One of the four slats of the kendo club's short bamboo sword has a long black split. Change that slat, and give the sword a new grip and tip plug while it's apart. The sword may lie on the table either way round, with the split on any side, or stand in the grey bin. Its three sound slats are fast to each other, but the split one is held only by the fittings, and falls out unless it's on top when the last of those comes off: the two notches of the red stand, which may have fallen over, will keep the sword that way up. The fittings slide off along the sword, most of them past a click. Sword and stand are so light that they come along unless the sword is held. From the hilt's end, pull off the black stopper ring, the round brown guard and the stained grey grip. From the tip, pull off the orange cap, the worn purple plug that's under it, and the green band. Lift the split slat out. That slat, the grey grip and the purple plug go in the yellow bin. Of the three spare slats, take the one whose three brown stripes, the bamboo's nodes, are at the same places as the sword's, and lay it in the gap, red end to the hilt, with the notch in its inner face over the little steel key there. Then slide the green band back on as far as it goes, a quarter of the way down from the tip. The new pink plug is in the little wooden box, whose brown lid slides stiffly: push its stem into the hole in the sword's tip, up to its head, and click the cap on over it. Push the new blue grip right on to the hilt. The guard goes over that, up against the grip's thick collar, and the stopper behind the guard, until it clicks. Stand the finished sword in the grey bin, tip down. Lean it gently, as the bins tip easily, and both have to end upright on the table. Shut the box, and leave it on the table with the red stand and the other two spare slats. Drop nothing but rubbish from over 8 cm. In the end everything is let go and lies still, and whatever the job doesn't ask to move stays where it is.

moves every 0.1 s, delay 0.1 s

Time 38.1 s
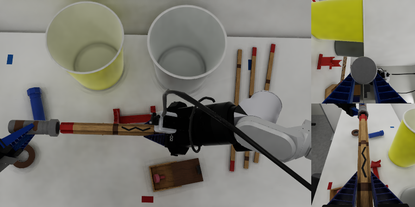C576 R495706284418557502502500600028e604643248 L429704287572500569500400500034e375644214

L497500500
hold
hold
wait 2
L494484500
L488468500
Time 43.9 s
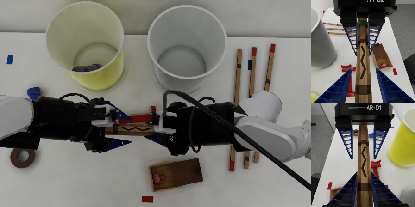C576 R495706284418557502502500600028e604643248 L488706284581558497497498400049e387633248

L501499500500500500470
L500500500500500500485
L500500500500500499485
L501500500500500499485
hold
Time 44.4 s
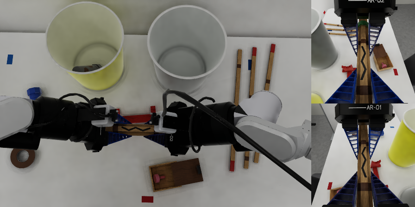C576 R495706284418557502502500600028e604643248 L488706284582558497497499400028e387633248

hold
hold
hold
R500500500500500500523
R500500500500500500523
R500500500500500500517
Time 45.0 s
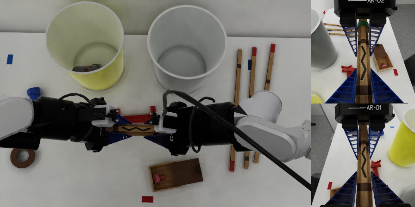C576 R495706284418557502502500600040e605643248 L489706284582558497497499400028e387633248

hold
hold
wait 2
R516488500
R532477500
R540468504490506499508
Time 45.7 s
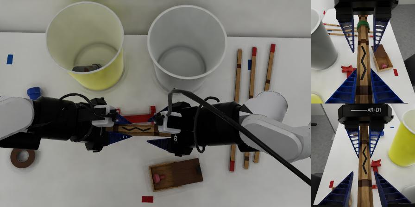C576 R499703284418557502502500600049e607641246 L489706284582557497497499400028e387633248

R538463504480511499508
R537462506475514499505
R536464505473515500500
R536476495471514503500
R535488485471513506500
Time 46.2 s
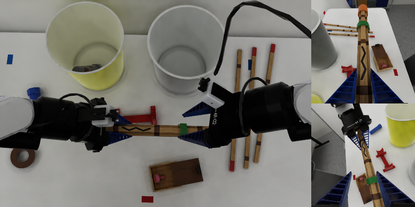C576 R518685283417555495521540589057e614630236 L489706284582557497497499400028e387633248

R535507470470512509500
R534518461471511512500
R533525462472514515500
R531526469474518516500
R528525482478522515500
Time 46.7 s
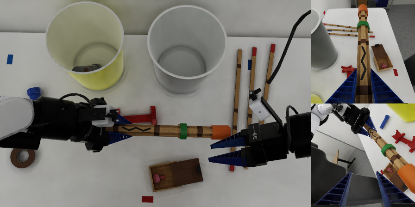C576 R533689267405530493522582553057e619631224 L489706284582557497497499400028e387633248

R525523492481525514500
R522520502485528513500
R519518508487529513500
R518517511488530512500
R518517512489530512500
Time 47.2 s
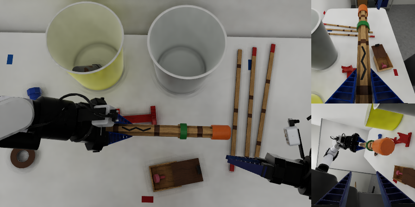C576 R544698268407506535514597519057e621638211 L489706284582557497497499400028e387633248

R514516513489529512500
R512515516489530513500
R494509523493519509500
R476505528496508504500
R474497529500503502500
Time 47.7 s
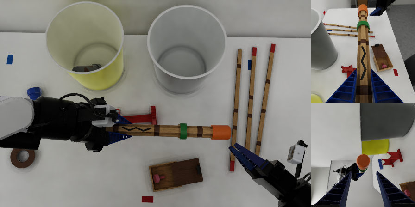C576 R548705277430500572500600500057e620648202 L489706284582557497497499400028e387633248

R478497521
R489498511
R497498504
hold
hold
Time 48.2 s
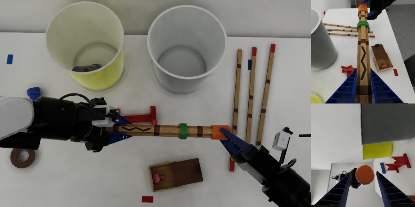C576 R541705285432499573498600500057e618653204 L489706284582557497497499400028e387633248

R500501501
R500501500500501501500
R500501500500501501466
R500501500500500500466
R500500500500500500479
R500500500500500500488
R500500500500500500488
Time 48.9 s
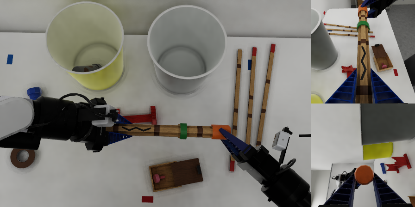C576 R541705285432498573498600500036e618653204 L489706284582557497497499400028e387633248

R500500500500500500488
R504500500
R508500500
R516501500
R519502500
R514502499
R511502499
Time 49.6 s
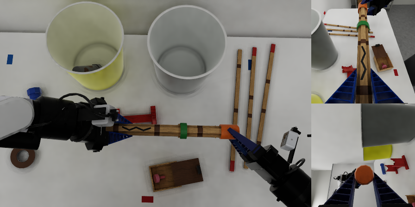C576 R547705285432498573497600501036e619652204 L489706284582557497497499400028e387633248

R511501499
R510501499
R508501499
R507502499
R507502499
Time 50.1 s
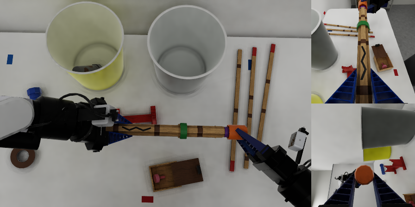C576 R551705285432498573497600501036e619650204 L489706284582557497497499400028e387633248

R507501499
R506501500
R505501499
R502501499
hold
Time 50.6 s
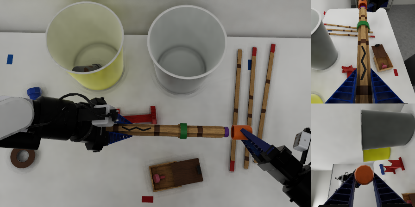C576 R554705285432498573498600501036e619650204 L489706284582557497497499400028e387633248

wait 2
R506501499
R512501500
R521509503501498490490
R526518506503496480490
R531523510505494472490
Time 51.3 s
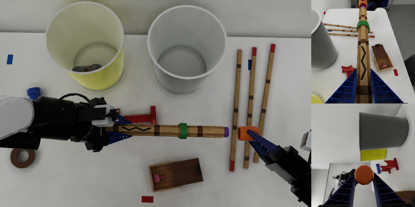C576 R560708284430504572507600501036e620647205 L489706284582557497497499400028e387633248

R532525512505493469490
R533525514505494468490
R533525513506494468490
R533525513506493468490
R534524513506494468490
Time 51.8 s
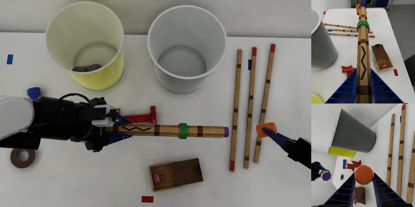C576 R576722289434539565559580512036e621638209 L489706284582557497497499400028e387633248

R533523514507494468490
R532522513507494469490
R532521514508495469490
R532522514508495469490
R529526512507495471490
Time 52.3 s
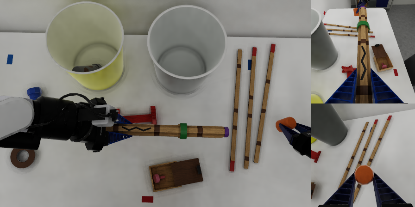C576 R595735295459564565591531526036e621635211 L489706284582557497497499400028e387633248

R528529512507495472490
R516533507504497484490
R506536503501500495490
R502528501
R500518501
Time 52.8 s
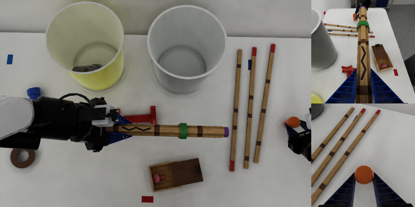C576 R604751298477570568595500532036e620646211 L489706284582557497497499400028e387633248

R500507502501500500522
R499502500500500500522
R501499501500500500516
hold
hold
